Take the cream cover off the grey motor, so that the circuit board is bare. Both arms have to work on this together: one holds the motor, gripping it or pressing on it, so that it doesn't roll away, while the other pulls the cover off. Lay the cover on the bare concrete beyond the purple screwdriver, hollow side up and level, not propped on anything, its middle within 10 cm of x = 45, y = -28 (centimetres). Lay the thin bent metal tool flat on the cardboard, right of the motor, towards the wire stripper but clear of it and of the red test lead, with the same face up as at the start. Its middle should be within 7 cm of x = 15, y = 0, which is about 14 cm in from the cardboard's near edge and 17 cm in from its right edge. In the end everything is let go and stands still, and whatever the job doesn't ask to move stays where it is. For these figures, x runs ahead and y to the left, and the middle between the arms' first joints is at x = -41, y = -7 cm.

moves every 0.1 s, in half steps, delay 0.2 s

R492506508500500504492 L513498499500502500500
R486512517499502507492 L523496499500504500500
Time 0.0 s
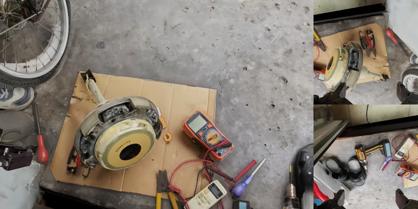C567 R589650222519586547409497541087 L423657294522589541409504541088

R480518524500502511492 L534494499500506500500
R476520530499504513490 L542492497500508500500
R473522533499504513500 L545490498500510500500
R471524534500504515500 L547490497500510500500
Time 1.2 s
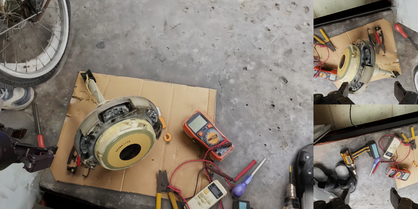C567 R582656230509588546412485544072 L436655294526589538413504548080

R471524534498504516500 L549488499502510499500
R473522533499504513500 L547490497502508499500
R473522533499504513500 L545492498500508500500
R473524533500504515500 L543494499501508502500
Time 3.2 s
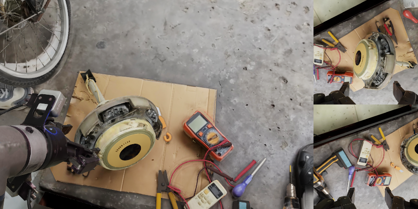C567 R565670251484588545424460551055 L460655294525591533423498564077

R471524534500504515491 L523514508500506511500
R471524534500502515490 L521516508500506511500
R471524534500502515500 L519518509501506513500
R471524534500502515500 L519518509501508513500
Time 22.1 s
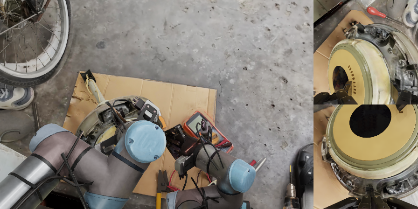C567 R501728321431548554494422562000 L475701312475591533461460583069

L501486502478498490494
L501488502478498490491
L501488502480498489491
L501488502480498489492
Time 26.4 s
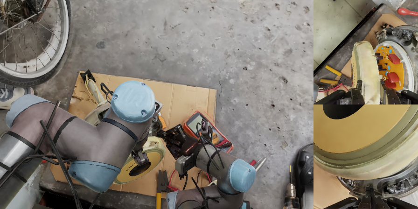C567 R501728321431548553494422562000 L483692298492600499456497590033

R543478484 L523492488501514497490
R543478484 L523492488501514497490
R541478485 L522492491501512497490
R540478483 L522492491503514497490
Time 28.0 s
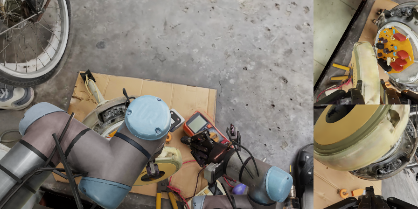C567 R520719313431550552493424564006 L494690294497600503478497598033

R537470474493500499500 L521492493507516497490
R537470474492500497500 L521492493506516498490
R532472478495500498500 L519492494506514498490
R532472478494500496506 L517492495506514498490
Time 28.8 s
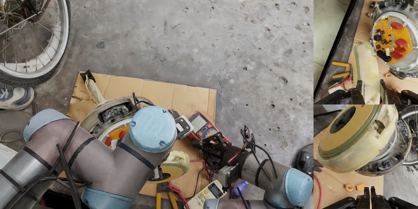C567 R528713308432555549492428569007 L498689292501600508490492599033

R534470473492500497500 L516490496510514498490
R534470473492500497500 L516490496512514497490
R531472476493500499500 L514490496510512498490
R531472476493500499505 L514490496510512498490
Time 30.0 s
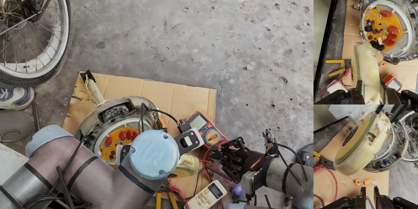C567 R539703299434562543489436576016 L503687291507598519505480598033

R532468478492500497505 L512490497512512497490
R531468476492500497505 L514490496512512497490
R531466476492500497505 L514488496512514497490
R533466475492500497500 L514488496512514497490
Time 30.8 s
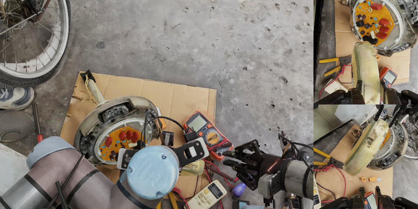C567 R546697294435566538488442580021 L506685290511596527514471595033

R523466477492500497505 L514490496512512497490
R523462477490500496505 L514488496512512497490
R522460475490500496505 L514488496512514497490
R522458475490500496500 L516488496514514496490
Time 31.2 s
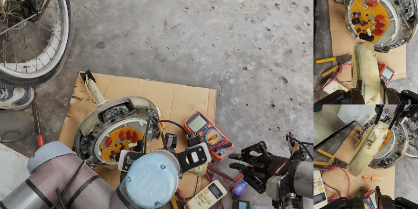C567 R550693291436569535487445583023 L508684290514594531519466592033

R522458475490500496500 L516488496514514496490
R520458476490500496500 L516488496513514495490
R517458478490500496508 L514488496511514495490
R512456477490500496508 L514488496511514495490
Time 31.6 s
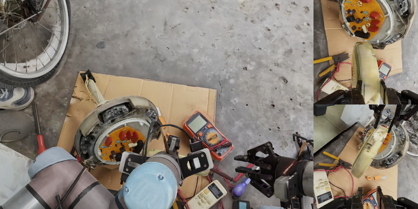C567 R552689288437571532486449585026 L510683289517592535524462590033

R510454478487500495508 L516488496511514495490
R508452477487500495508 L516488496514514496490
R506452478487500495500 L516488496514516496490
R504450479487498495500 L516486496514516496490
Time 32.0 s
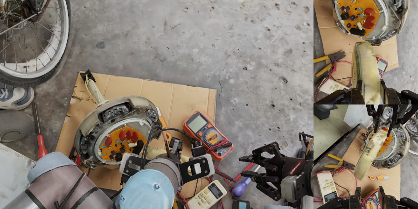C567 R554684285439574528485454588034 L512682289521590538528457586033

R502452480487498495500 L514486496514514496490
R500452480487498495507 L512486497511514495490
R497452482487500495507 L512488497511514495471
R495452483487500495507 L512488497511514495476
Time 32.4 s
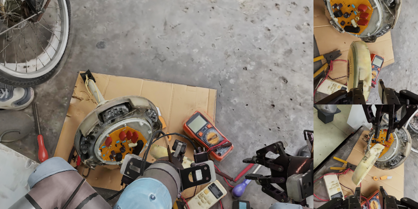C567 R555679283440577523484460590034 L513681288525587542533452581026

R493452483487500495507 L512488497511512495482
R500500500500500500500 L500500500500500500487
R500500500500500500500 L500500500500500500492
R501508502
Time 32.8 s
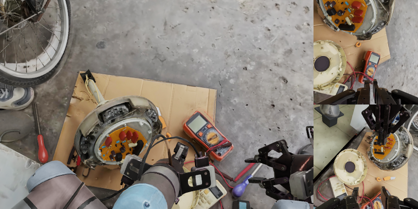C567 R555674281442579519483465592041 L515680288529585544536448577006

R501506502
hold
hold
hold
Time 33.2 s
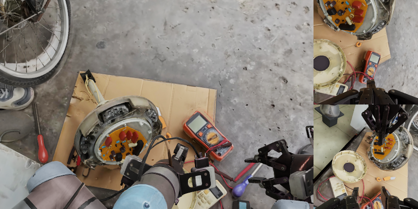C567 R554674281442579519483465592041 L515680288528585544536448578000

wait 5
R493508494500498496500 L489496500498500501514
R486516488499496492500 L481492502497498503513
R480524483500494489500 L470488502495498504513
R475526478501494487500 L466484501493496505512
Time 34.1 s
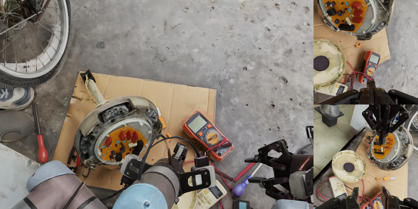C567 R554675281442579519482465592041 L514680288528586544536449578000

R473528477500494485500 L462484503493496505500
R472530475500494485500 L460484502493496505500
R470530476500492485500 L460484502493496505500
R470530476500492485500 L460484502493496505500
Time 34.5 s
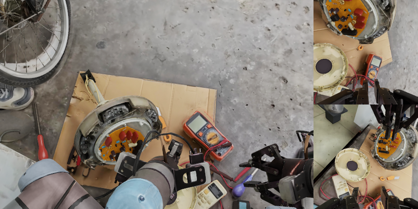C567 R552678279446582518479466592041 L510678289526587542536451580013

R476524480501494487500 L468486503495496504500
R476524480501494487500 L468486503495496504513
R476524480501494487500 L467486503495496504513
R475526478501494487500 L464484502493496505513
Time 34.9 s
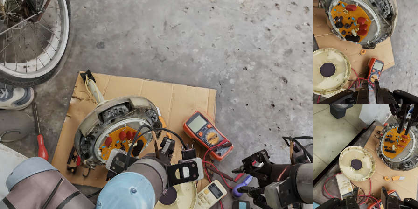C567 R549682276450585516474468591041 L506676289523589540535454581013

R473528477500494485500 L461484501493496505512
R473528477500494485500 L460482502493496505500
R473530477500492485500 L460482502493496505500
R471530478500492485500 L460482502494496507500
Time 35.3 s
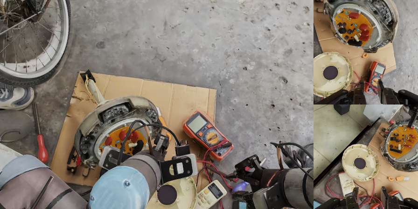C567 R546685273455588515470469590041 L501675289520590538535457583026

R470530476500492485500 L460482502492496508500
R477524482499494487500 L468486503493498505500
R477524482499494487500 L468486503493498505512
R476524480501494487500 L467486503495498504512
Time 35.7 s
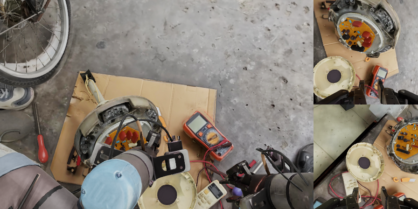C567 R543689271460591513465472589041 L497673290517592536534460585025

R475526478501494487500 L464486502493498505512
R473528477500494485500 L461484501493496505512
R473528477500494485500 L460484502493496505500
R473530477500492485500 L460484502493496505500
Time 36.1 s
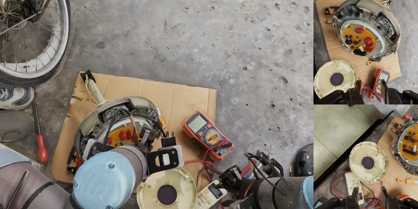C567 R540692268465593512462474589041 L493671290515593534534463586037

R471530478500492485500 L460484502493496505500
R470530476500492485500 L460482502493496505500
R477524482502494488500 L468486503495496504500
R477524482502494488500 L468486503495496504513
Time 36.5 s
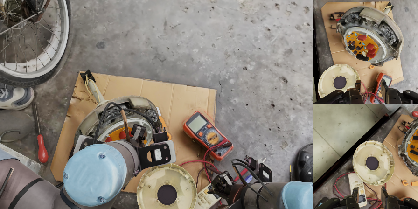C567 R537696265470595511457477587041 L488670291512594532534466588037

R477524482501494487500 L468486501495496504513
R476526480501494487500 L464484502493496505513
R473528477500494485500 L461484501494496507512
R473528477500494485500 L460484502494496507500
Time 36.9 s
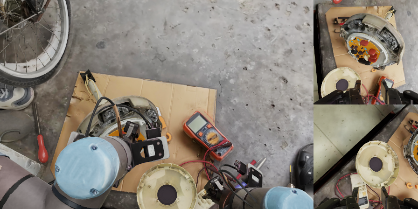C567 R534700263475596510454479586041 L484668291510595530533469589044

R472530475500494485500 L460484502494496507500
R473530477500492485500 L458482503493496505500
R473530477500492485500 L458482503493496505500
R477522482501494487500 L467486503493498505500
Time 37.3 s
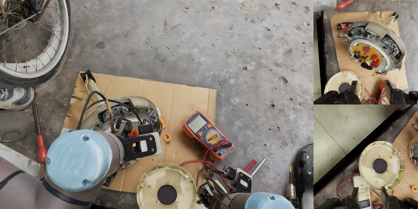C567 R531703260481598510451482585041 L479666291507596527532472591050

R480524483500494489500 L468486503493498505512
R480528484500494489500 L466486501493498505512
R480532483500494489500 L462484503493496505512
R478536483500494489500 L460484502493496505512
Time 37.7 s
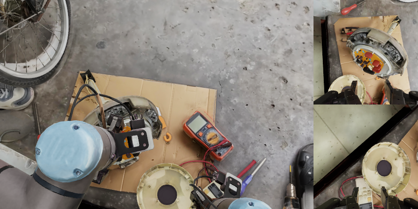C567 R528707258486599509447485584041 L475664292504597525531475592050

R478536483502494488500 L458482503494496507500
R478538483502496488500 L456482504494496507500
R477538482502496488500 L456482504492496508500
R480532484500496489500 L460484502493496505500
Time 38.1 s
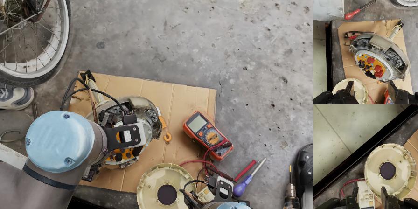C567 R526711256490599508445487583041 L471663292502597522530478593062

R486534488501496491500 L461484501493496505513
R490538491499498494500 L462484503493496505513
R493542494 L460484502493496505513
R495546498 L460484502493496505512
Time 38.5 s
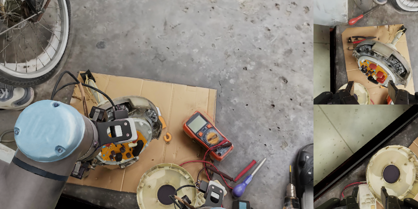C567 R523715254495599509443490581041 L465661293499598519529482594063

R497548497 L458484503492496506500
R497548499 L458484503492496508500
R497548499 L460484504492496508500
R497546499 L460484504494496507500
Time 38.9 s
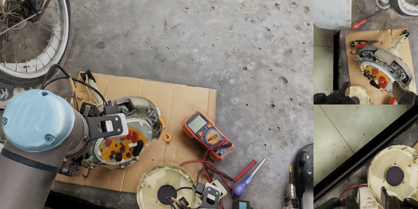C567 R523721253496600508443491581041 L460659293497599516528485595076

R497536499 L468488503495496504500
R497524499 L470488502495496504512
R498514501 L472490501495496504512
R498508501 L472490501495498504512
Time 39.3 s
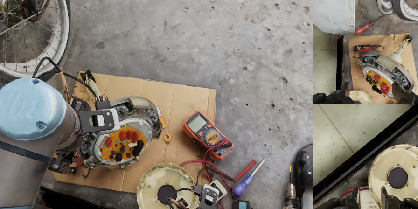C567 R523726253496600508443491581041 L455657294494599514527488596075

L473490503495498504512
L475490502495498504500
L477490501
L479492502
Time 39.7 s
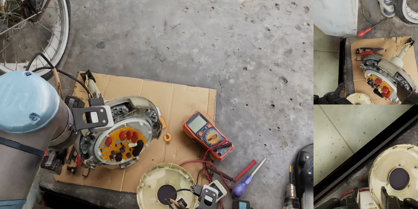C567 R522728253496600508443491581041 L452656294492599512525491596087

L481492502496498502500
L481494502
L483494501496498502500
L486494502
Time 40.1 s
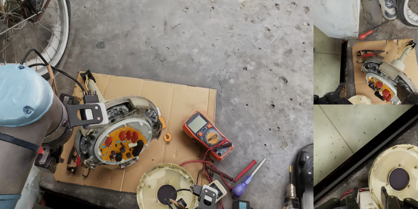C567 R522728253496600508442491581041 L449654294491599510525492597087

L487494501
L489496500497498503500
L489496500
L491496499
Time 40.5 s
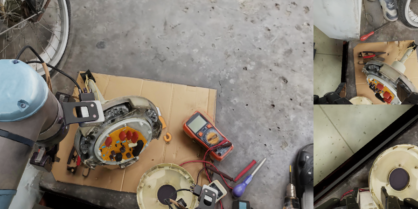C567 R522728253496600508442491581041 L448654294490599509524494597087

L491496499
L492496501
L492498501
L492498501
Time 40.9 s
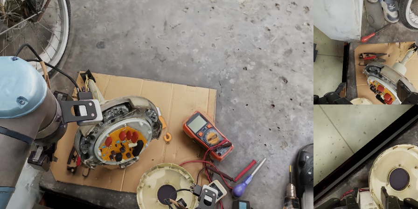C567 R522728253496600508442491581041 L446653294489599508524495597087

L492498501498500501500
L491496499
L491496499
L491496499498498501500
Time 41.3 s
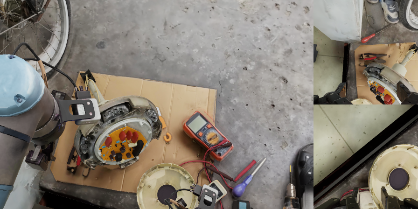C567 R522728253496600508442491581041 L446653295489599508523495597087

L494498501
L496498500
hold
hold
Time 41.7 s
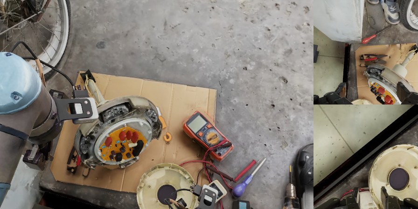C567 R522728253496600508442491581041 L445653295488599507523496597087

hold
hold
R500512500501498497488
R499524503501498497488
R499536503501498497488
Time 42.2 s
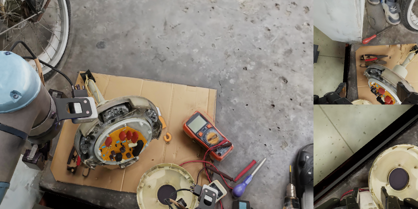C567 R522728253496600508443491581041 L444652294488599507523496597087

R496544502
R496544502501500497500
R496542502
R496540502
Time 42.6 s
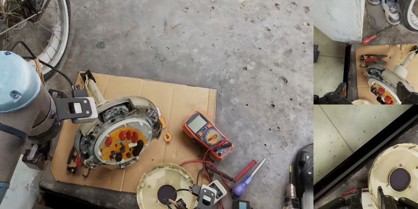C567 R522731254497600509442491581029 L444652294488599507523496597087

R496538502
R498534501501500497500
R498530501
R498528501
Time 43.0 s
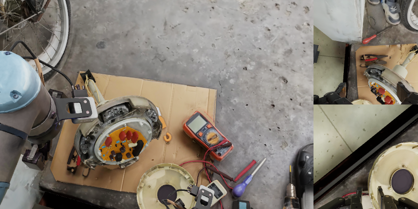C567 R522735254497599510442491581029 L444652294488599507523496597087

R500526500
R500524500
R500522500
R500520500
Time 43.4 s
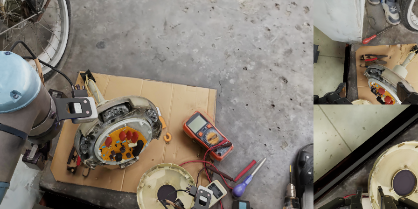C567 R522739255498599510442490581029 L444652294488599507523496597087

R500518500
R500516500
R500516500
R500514500
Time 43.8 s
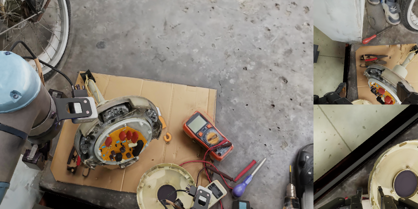C567 R521741255498599510442490581029 L444652295488599507523496597087

R500512500
R499512498
R501512497
R501512497
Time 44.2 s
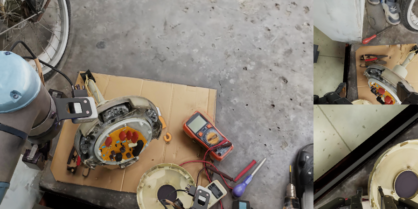C567 R521742255498599510442490581029 L444652295488599507523496597087

R501512497
R500512500
R500510500
R500510500
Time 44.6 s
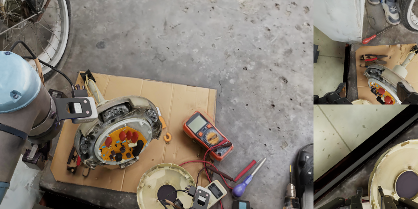C567 R521743255498599510442490581029 L444652295488599507523496597087

R500510500
R501512497
R501510497500500500470
R501508497500500500470
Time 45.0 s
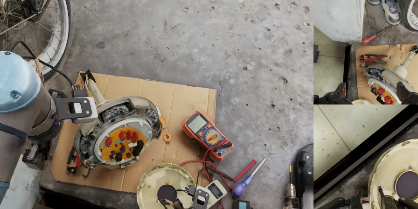C567 R521744255498599510442490581029 L444652295488599507523496597087

R501506497499500498470
R501504497
R501504497499500498485
hold
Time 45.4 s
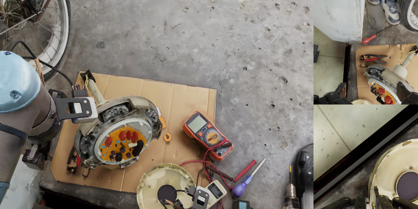C567 R521745255498599510442490581009 L444652295488599507523496597087

hold
hold
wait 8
R500452500
R500404500
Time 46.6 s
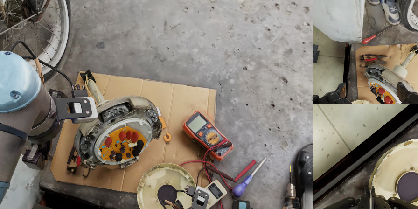C567 R521745255499599510442491581004 L444652295488599507523496597087

R500356500
R499322503
R499354503
R506358508
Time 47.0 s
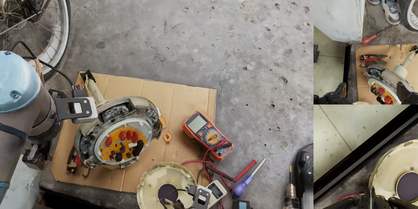C567 R521737255499600510442492581004 L444652295488599507523496597087

R513362516
R521390524
R527414528
R529440531502500504496
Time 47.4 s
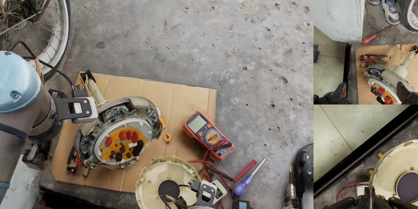C567 R522719256499600510442492581004 L444652295488599507523496597087

R529458533
R530468535
R530476535
R531482537
